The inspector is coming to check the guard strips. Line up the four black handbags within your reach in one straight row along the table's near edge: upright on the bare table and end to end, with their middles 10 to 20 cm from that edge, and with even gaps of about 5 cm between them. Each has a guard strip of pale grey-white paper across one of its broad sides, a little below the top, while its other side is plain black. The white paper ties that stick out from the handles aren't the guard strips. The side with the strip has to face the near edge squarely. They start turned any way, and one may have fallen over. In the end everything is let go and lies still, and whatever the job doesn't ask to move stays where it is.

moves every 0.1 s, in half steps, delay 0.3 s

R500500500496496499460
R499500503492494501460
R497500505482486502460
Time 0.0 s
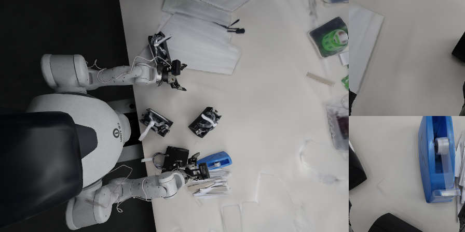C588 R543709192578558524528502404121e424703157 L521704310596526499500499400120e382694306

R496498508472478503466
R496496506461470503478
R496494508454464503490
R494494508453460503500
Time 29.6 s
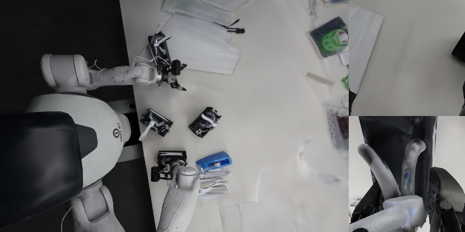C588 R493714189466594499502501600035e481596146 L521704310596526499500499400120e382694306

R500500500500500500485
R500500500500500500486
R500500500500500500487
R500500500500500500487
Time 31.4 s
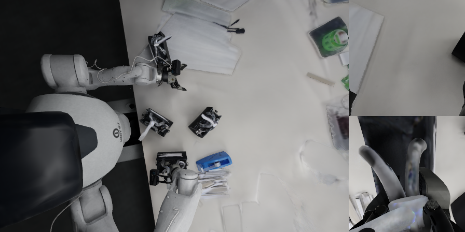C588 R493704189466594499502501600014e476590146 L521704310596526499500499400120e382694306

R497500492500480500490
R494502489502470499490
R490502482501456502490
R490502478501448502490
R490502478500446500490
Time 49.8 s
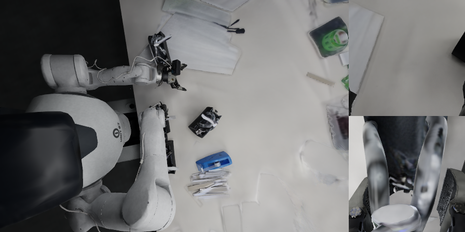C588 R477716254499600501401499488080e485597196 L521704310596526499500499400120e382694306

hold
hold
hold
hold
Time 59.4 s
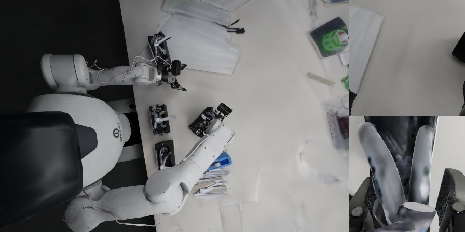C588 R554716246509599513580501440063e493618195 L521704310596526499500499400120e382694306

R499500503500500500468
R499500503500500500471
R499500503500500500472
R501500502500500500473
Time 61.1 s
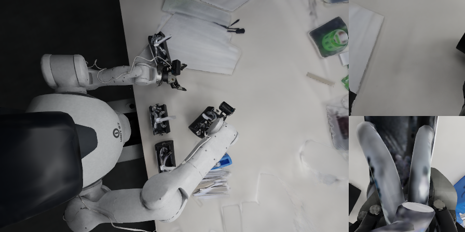C588 R554707246509599513580501440028e492612194 L521704310596526499500499400120e382694306

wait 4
R499492496500504500490
R497484492500506500490
R493466479500512500490
R488452466500518500490
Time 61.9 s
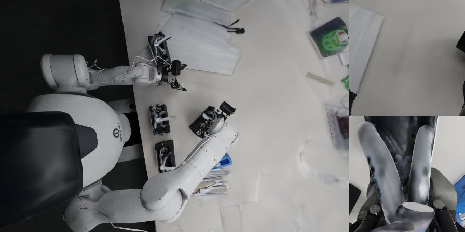C588 R554706246509599513580501440028e492611193 L521704310596526499500499400120e382694306

R486432448500526500490
R484422436500530500490
R486422420500530500490e475438420
R489428411499530498490e472448412
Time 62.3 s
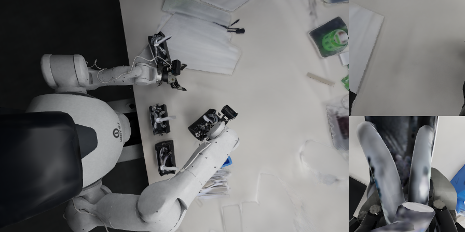C588 R552699241510599512572501431028e490604188 L521704310596526499500499400120e382694306

R488438403502528499490
R486442403502526499490
R489452392500528500490
R490458389500528500490
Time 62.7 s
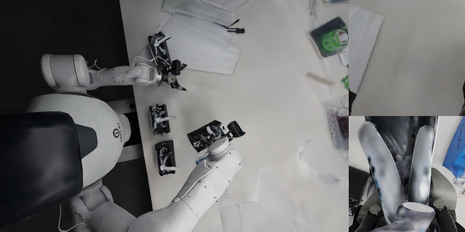C588 R549684225513599509555501417028e485592173 L521704310596526499500499400120e382694306

R489466387500530500490e463490415
R487470386500530500490e462498414
R484478389501528502490
R483482388500530500490
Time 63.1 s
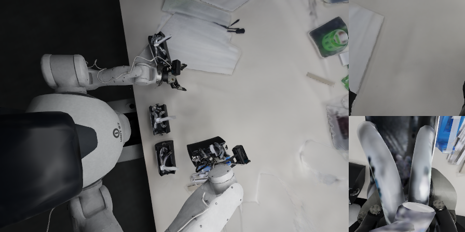C588 R547675203515599507537501407028e477585158 L521704310596526499500499400120e382694306

R482490384500532500490
R477494383500534500490e453516425
R472502387500536500490e453526423
R468508393502538499490
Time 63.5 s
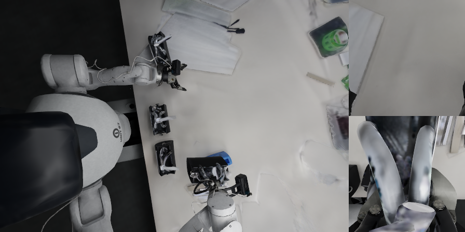C588 R544670181516599504517501401027e469585142 L521704310596526499500499400120e382694306

R460518395501540502490
R456524397500544500490
R447536406500546500490e443540439
R441542412500548500490e441544440
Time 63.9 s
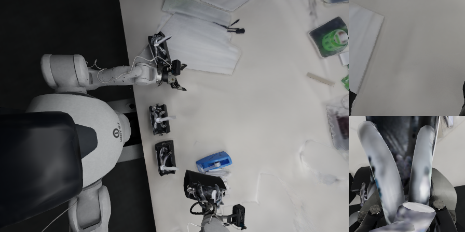C588 R539671158516599499489501401027e459589128 L521704310596526499500499400120e382694306

R431552428503552501490
R428558438502554499490
R422566457503554501490
R416568465501554502490e464444525
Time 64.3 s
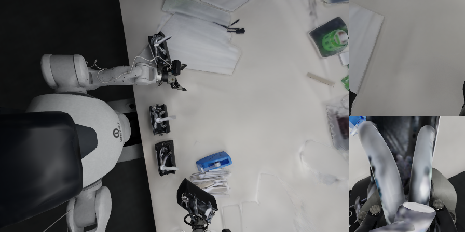C588 R528678138515599493455501411027e448595117 L521704310596526499500499400120e382694306

R406574464497558503490e470450525
R399582471495560504490
R405580488497552503490
R418576502501544502490e508476518
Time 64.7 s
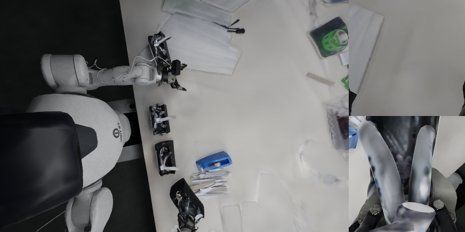C588 R515691131513599491425504434027e439596115 L521704310596526499500499400120e382694306

R441566505501530504490e534462533
R451556491494518506490
R469546496497510505490
R482538502e532502508
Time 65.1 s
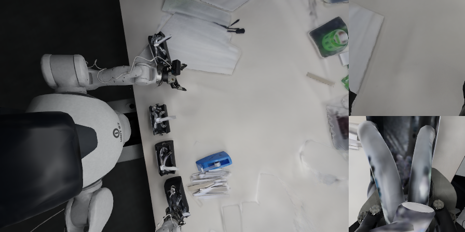C588 R500706130509599488407505465027e436594115 L521704310596526499500499400120e382694306

R493526498e530494513
R494518494
R496510495
R497506497
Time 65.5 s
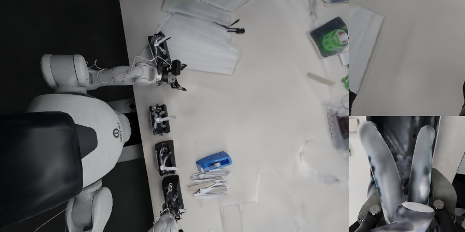C588 R495714130507599486404503471027e442592117 L521704310596526499500499400120e382694306

R497506497
R497504497e509496508
R497504497e509494508
R496504495
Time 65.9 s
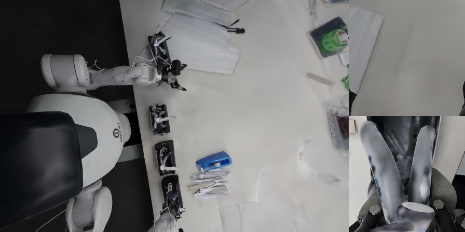C588 R495716130506599486404502471027e444592118 L521704310596526499500499400120e382694306

R496504495
R496502495
R496502495
R494504496
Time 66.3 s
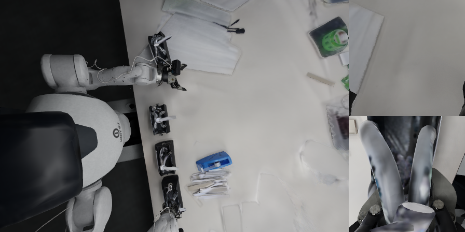C588 R495716130507599486404502471027e445592119 L521704310596526499500499400120e382694306

R494504496498500501540
R494504496498500501540
R494504496499500503540
R492504496499500503540
R495502497499500503534
R497500499498500501521
R498500501500500500508
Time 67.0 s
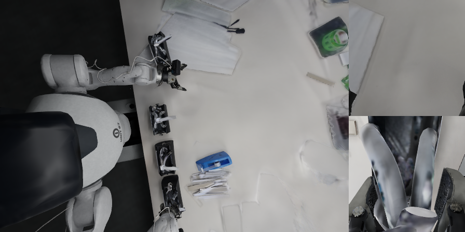C588 R495716130507599486404502471073e445592119 L521704310596526499500499400120e382694306

hold
hold
hold
hold
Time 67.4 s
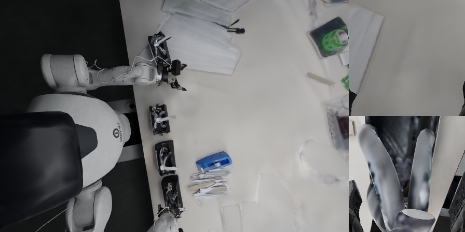C588 R495716129506599485404501471100e445591119 L521704310596526499500499400120e382694306

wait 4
R500492500 L501500502497500503480
R501484502 L501500504494500508480
R498464507 L505496509489498518487
R497448510 L506496511482496527500
R499424511e472432556 L510488518476492536500
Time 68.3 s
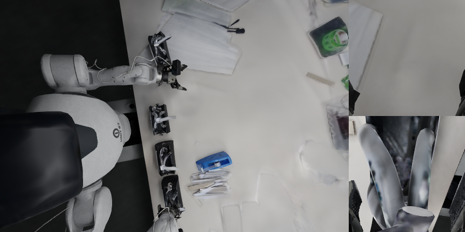C588 R495715129506599485404502471101e444590120 L521704310596528499500497400108e383695306

R498408513e466422573 L512486523471490544500
R500400513 L517476526471488546500
R501400515 L519476530472484548500
R503416514e459450573 L521472531474484547500
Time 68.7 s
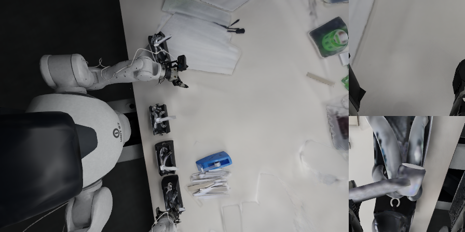C588 R493703132505599486404501471101e439581127 L521706312586551496506483402101e393697308

R504432511e474452579 L522470533474484549500e601404685
R499456503 L520468535478482548500e575340739
R501472502 L508478561490480556500e572312699
R503486503e505484540 L507472570494478551500
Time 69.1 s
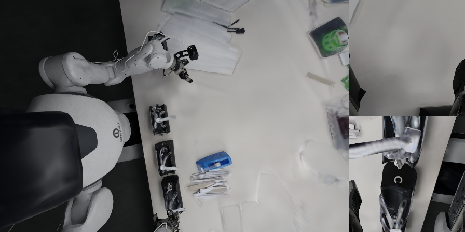C588 R493685135506599486404502471101e430570139 L523702316563577489526467409101e417693319

R505494503e516482547 L508464554490478546500
R498500494 L502462550491478541500
R499502496 L500458557494476538500
Re513492525 L494458557497476535500
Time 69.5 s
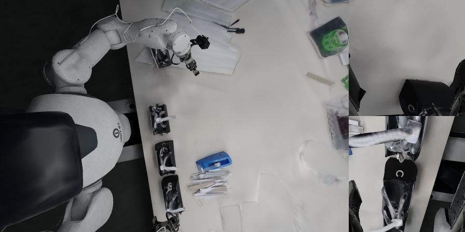C588 R493680136507599486404502471101e428566148 L525697324533593484550469419101e432662352

Re515490531 L490458558498474530500
R497500497 L484460554500474525500
L478466552501474523500
L471472550506472517500
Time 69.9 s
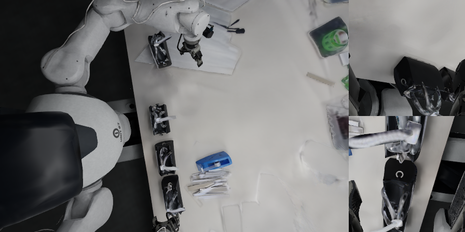C588 R493680135506599486404502470101e430565152 L524690332510598481569480430101e441635357

Re512494528 L467474551507470515500e492378477
Re513492532 L453478554509466514500e485380469
R497500497 L445480557511464513500
L430486555511460513500
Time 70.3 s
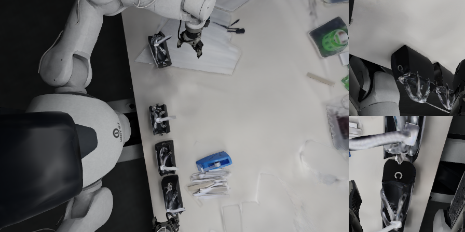C588 R493680135506599486404502471101e431564154 L519685339499598480582490444101e442614355

L421492548509456514500
L405500549511450513500e467410452
Re509496520 L400504547513446513500
Re509496520 L393512545514444510500
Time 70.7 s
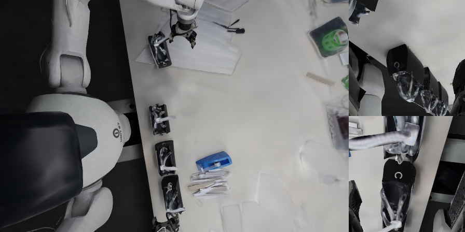C588 R493680135506599485404502471101e432564157 L509682348495598483595499469101e438593349

L393516534511444509500
L408516523509454508500e482450453
L428514518508462504500e506456443
L448508515506474504500
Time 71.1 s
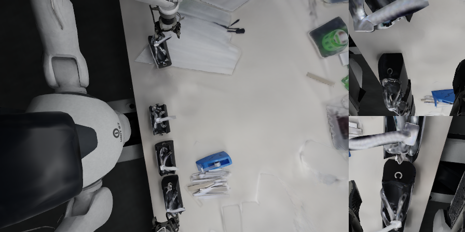C588 R493680135506599485404501471101e433563159 L490684356494599489599507509101e431580341

L465506510503484503500
L488502502500494500500e514490478
L495500497e515494482
hold
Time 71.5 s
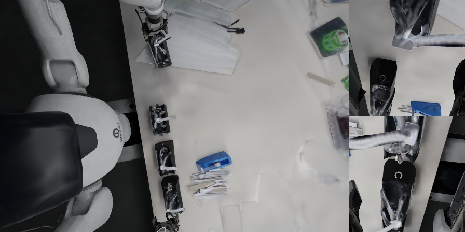C588 R493680135506599485404502471101e433563159 L477686360493599492594509532101e430573334

hold
hold
hold
L501510496
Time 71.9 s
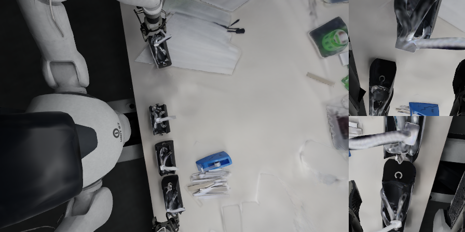C588 R493680135506599485404502471101e433563159 L476687360493599492594509533101e431572332

L501520496
L495540491
L495556487e545516489
L494564483e552522491
L489560491
L491546492
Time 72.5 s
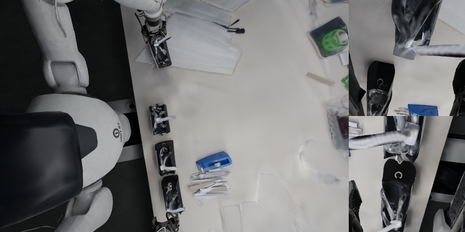C588 R493680135506599485404502471101e433563159 L476692359495600492594508534101e434573332

L497538492
L500532494
L499526496
L501520496
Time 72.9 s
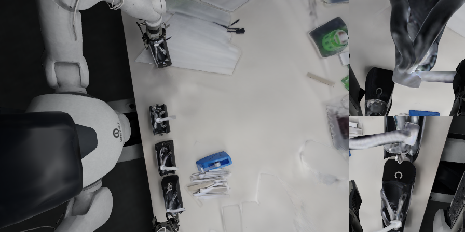C588 R493680135506599485404502471101e433563159 L475703358493599492594509534101e441577332

L503518497
L503516497
L501514497
L501514497
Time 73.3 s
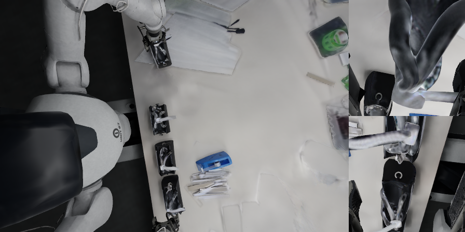C588 R493680135506599485404502471101e433563159 L474708357493599492594509534101e443580334

L503514497
L503508497
L504502499
hold
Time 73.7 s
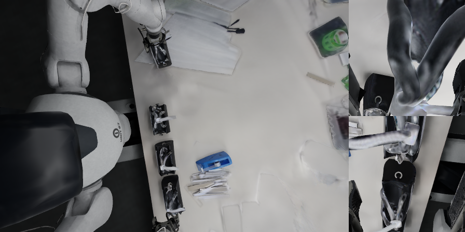C588 R493680135506599485404502471101e433563159 L474711357493599492594509534101e445582334

hold
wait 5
L500500500500500500460
L500500500500500500460
L500500500500500500460
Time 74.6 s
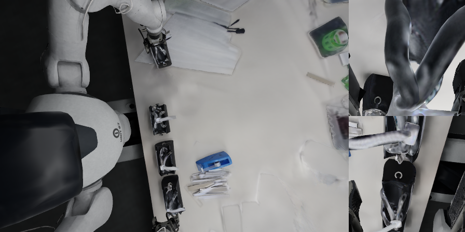C588 R493680135506599485404502471101e433563159 L474711357493599492594509534101e445582335

L500500500500500500460
L500500500500500500460
L500500500500500500460
L500500500500500500472
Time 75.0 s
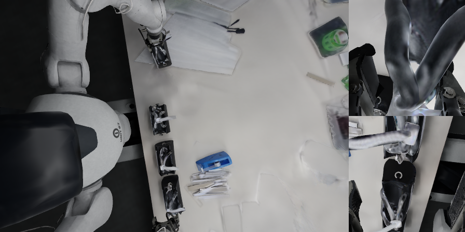C588 R493680135506599485404502471101e433563159 L474711357493599492594509534050e445582335

L501500502500500500480
L501500502500500500482
L500500500500500500483
L500500500500500500483
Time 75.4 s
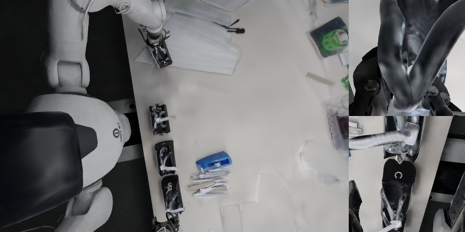C588 R493680135506599485404502471101e433563159 L474711356493599492594509534018e445582335

L500490500
L500482500
L498462501
L496450501
L501458502
L500470500
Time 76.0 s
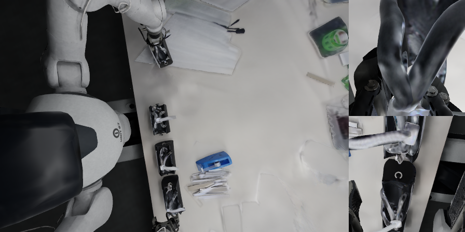C588 R493680135506599485404502471101e433563159 L475709356493599492594509534017e444581334

L496486499
L496496501
hold
hold
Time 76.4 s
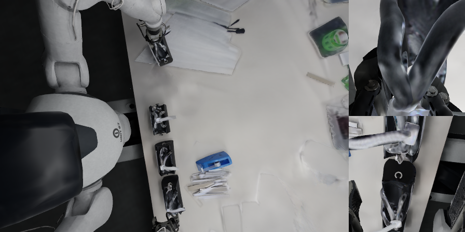C588 R493680135506599485404502471101e433563159 L475702357494599492594509534017e441577332

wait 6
L497500491
L495502480
L492504456498504501490
L490506438498508501490
L487508424496508499490
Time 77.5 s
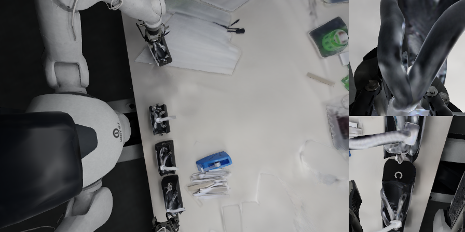C588 R493680135506599485404502471101e434563159 L474702356493599492594510534017e441576331

L485508425494508500490
L485506425494510502490
L492504452496508501490
L492504452496508501490
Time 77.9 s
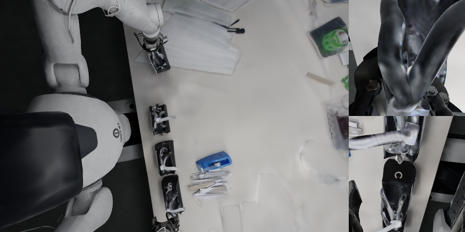C588 R493680135506599485404502471101e434563159 L471703344492599490595511530016e441574327

L490506440494510502490
L484508423492514503490
L490506446494510502490
L488508447494510502490
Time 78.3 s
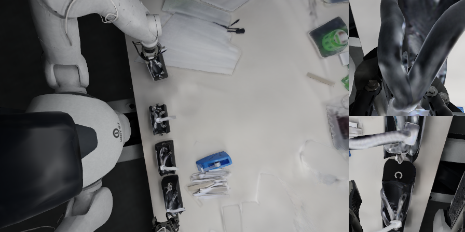C588 R493680135506599485404502471101e434563159 L468704333490599487596513524016e441572324

L488512441492512503490
L484514436491514505490
L493508462497508503490
L495512472498506501490
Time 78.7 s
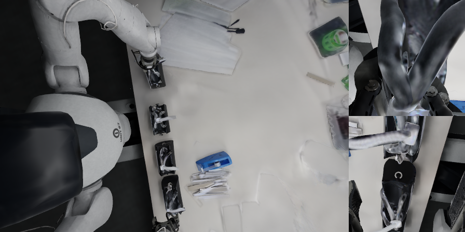C588 R493680135506599485404502471101e434563159 L466706321487598484597516516016e443572322

L495518474496508501490
L492518471495508504490
L497514478
L502514489
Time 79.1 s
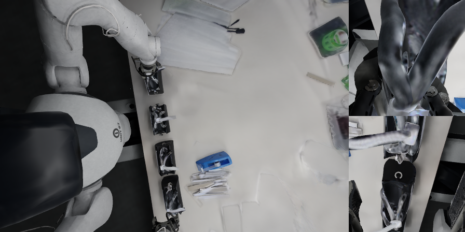C588 R493680135506599485404502471101e434563159 L464708313484597482598518509016e445573320

L502516493e507512515
L501516496e506514517
L504512492
L503512497
